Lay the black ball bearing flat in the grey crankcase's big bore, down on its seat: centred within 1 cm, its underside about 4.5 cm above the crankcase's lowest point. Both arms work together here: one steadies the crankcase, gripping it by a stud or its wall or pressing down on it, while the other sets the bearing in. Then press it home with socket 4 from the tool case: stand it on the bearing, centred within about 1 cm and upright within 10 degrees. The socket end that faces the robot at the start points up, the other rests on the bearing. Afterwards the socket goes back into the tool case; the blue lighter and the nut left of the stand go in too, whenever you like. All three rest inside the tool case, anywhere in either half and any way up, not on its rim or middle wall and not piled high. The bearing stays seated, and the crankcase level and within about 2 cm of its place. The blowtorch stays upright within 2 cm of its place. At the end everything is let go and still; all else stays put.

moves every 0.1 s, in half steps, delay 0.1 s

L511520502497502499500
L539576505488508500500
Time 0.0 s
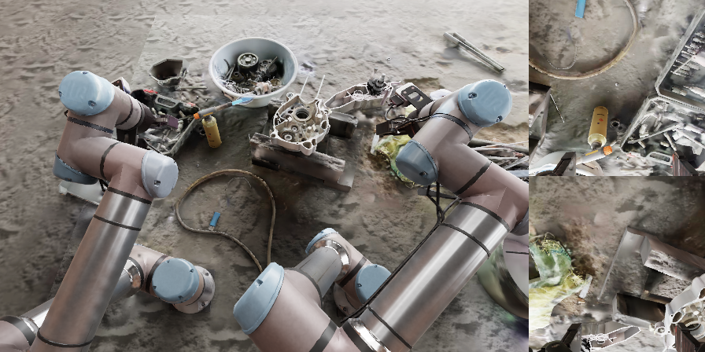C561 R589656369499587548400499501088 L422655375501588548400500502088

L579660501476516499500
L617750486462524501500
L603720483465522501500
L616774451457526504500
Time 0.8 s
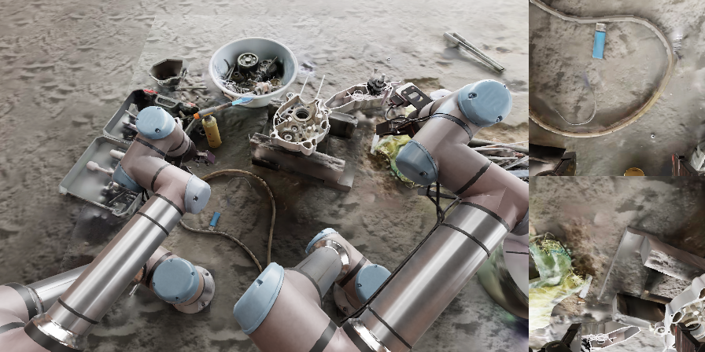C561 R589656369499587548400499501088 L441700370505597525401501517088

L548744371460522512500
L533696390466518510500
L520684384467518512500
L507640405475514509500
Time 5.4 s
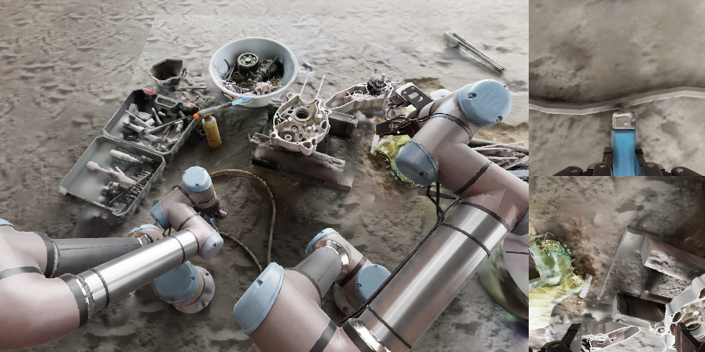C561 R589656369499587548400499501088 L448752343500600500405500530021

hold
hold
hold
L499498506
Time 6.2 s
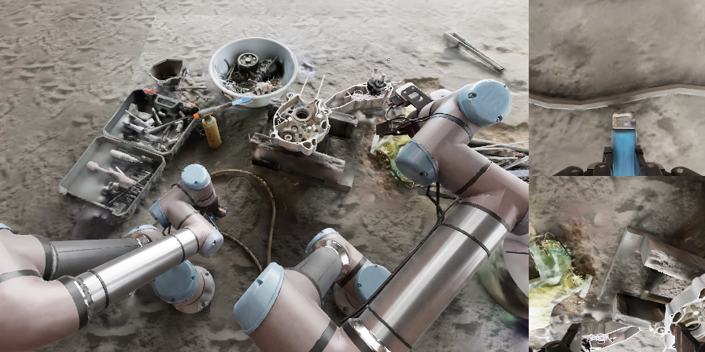C561 R589656369499587548400499501088 L448751344500600500404500529021

L429454615500464500490
L400448636500456500490
L364448655500450500490
L325450664500444500490
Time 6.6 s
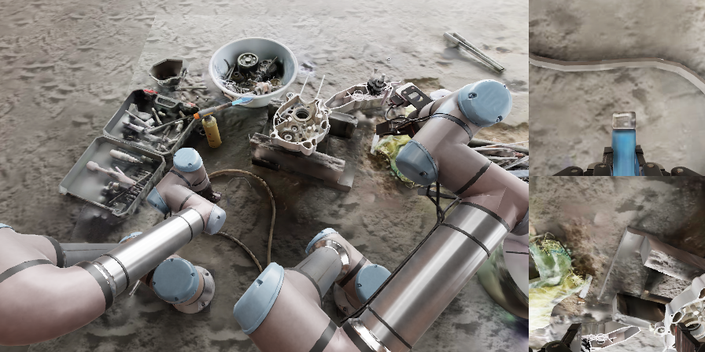C561 R589656369499587548400499501088 L442746355500600500401500517021

L283456665500440500490
L319470625500454500490
L288476614500452500490
L254484598498450501490
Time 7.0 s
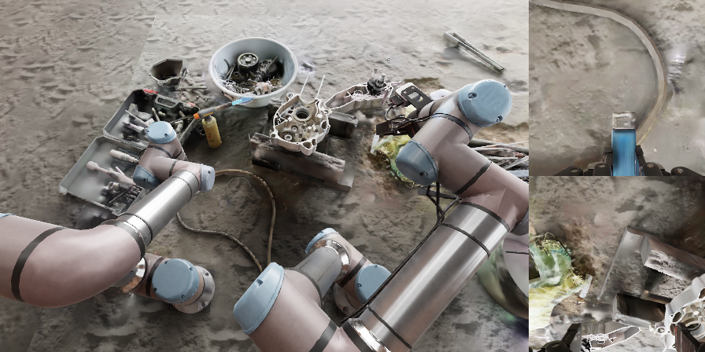C561 R589656369499587548400499501088 L419739376500600500400500491021

L297490572498460501490
L257496560498456501490
L225502540500452500490
L276504526500462500490
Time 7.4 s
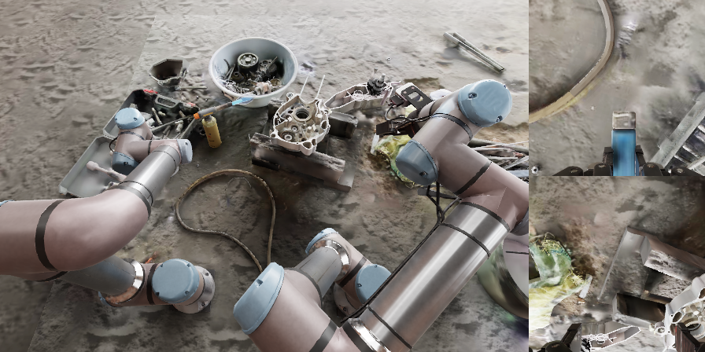C561 R589656369499587548400499501088 L393737387500600500404500473021

L246510505500460500490
L232516483500458500490
L284516480500468500490
L272520462500466500490
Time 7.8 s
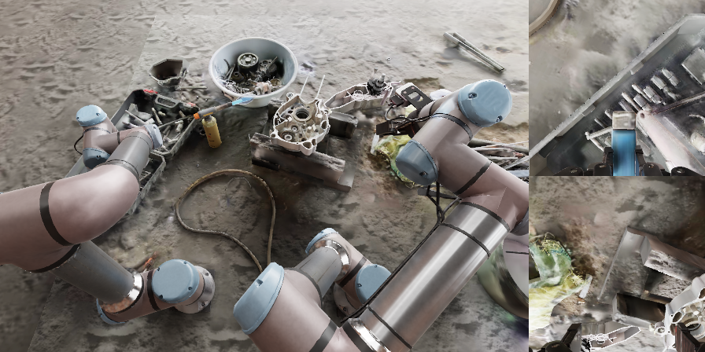C561 R589656369499587548400499501088 L363738389500600500410500457021

L276524445500466500490
L281526435500468500490
L303526432500470500490
L348522442500478500490
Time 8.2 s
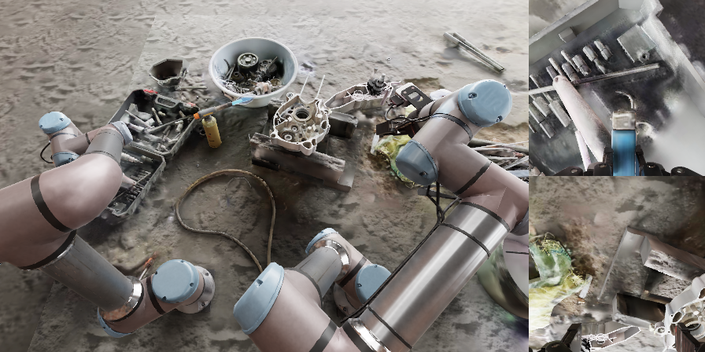C561 R589656369499587548400499501088 L336740383500600500417500445021

L399516458500486500490
L440512474500492500490
L470508486
L486506493
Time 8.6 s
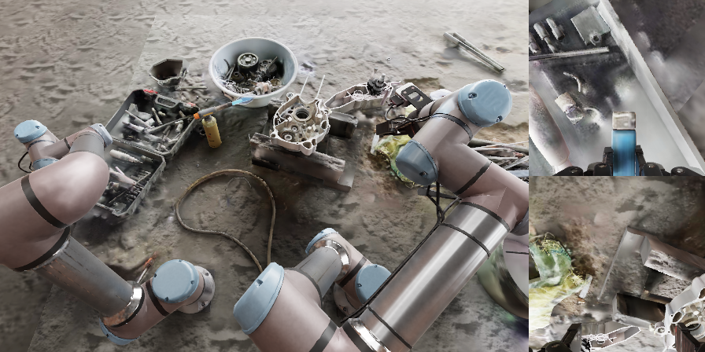C561 R589656369499587548400499501088 L322741378500600501421500439021

L492506495
L496504498
L497504499
hold
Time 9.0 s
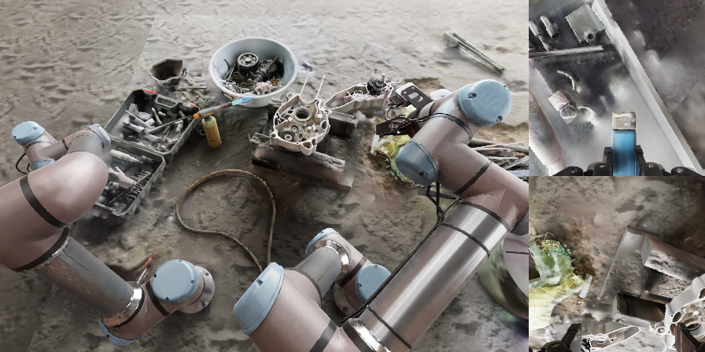C561 R589656369499587548400499501088 L320742377500600500421500438021

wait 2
L501520502
L501558502
L502578499
L503572498
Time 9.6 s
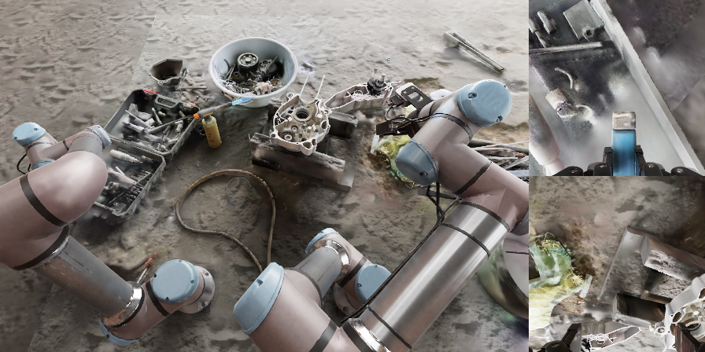C561 R589656369499587548400499501088 L320744377500600501421500438021

L503552498
L503530498
L503516498
L503506498
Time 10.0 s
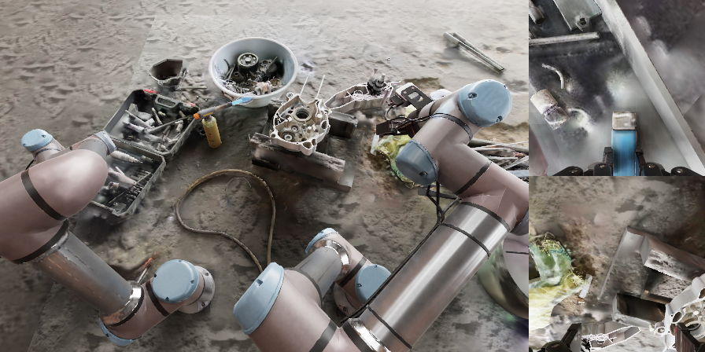C561 R589656369499587548400499501088 L320752377500600501421500438021

hold
L502496499
L500494500
L500494500
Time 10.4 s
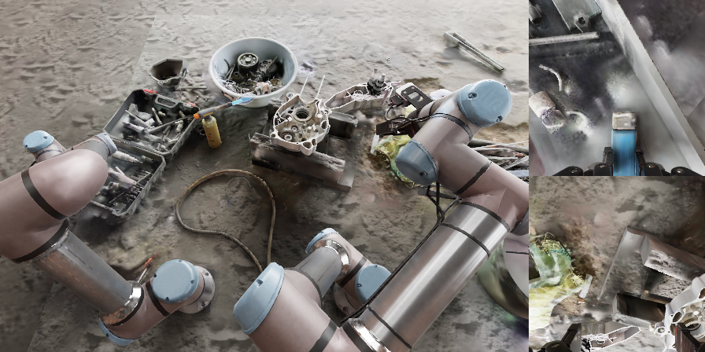C561 R589656369499587548400499501088 L320753377500600500421500438021

L498494501
L498494501
L498494501
L497496502
hold
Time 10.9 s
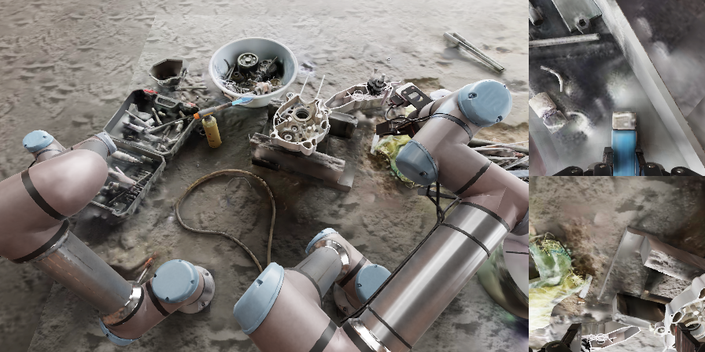C561 R589656369499587548400499501088 L320752377500600500421500438021

hold
hold
hold
hold
L502502499499500498515
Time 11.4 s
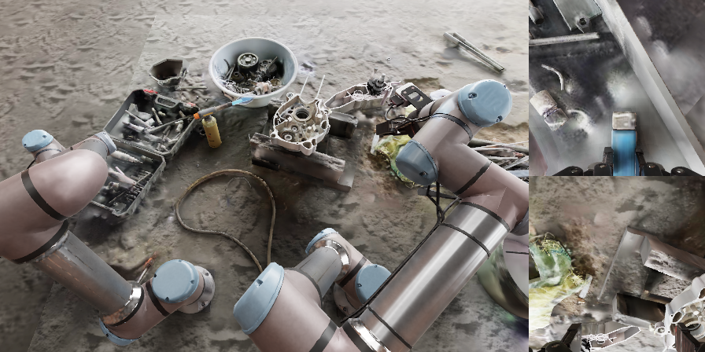C561 R589656369499587548400499501088 L320752377500600500421500438021

L502502499499500498515
L502490499499500498515
L502478499499500498515
L502466499500500500512
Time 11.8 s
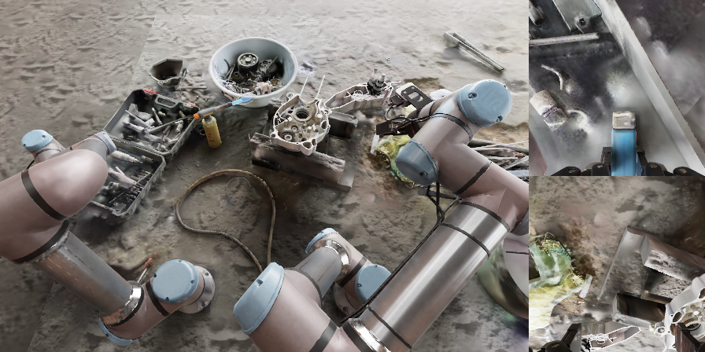C561 R589656369499587548400499501088 L320752377500600500421500438030

L501456502
L501450502
L501448502
L501452502
